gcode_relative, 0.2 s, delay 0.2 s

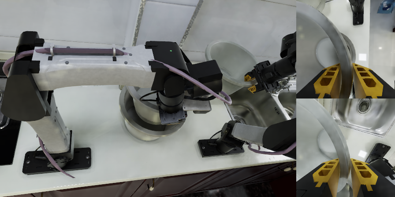R 151 -364 247, 33 -4 -94, -91 -27 -31, 20. L 32 -13 251, 20 -38 -90, -98 0 -22, 21. Camera -240 217 703, 56 -29 -78, -17 -96 23

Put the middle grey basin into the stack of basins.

T1 G91 G1 X0.0 Y0.0 Z0.0 A0.0 B0.0 C0.0 S0.0
T2 G91 G1 X0.6 Y-3.6 Z-17.7 A0.2 B0.3 C1.0 S0.0
